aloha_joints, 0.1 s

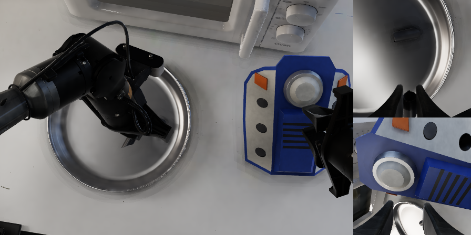R joints -1 67 -33 47 35 33, 274 -200 169, 54 42 -73, -71 -25 -66, 29. L joints -31 103 -65 -16 59 -9, 231 65 88, -15 -19 -97, -31 -92 23, 12. Camera 83 -32 893, 22 4 -98, 18 -98 0
[-0.539, 1.796, -1.135, -0.274, 1.031, -0.154, 0.12, -0.022, 1.165, -0.582, 0.824, 0.614, 0.574, 0.29]

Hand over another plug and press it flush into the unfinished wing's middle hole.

[-0.538, 1.811, -1.186, -0.380, 1.048, -0.321, 0.07, 0.012, 1.130, -0.569, 0.883, 0.636, 0.494, 0.30]
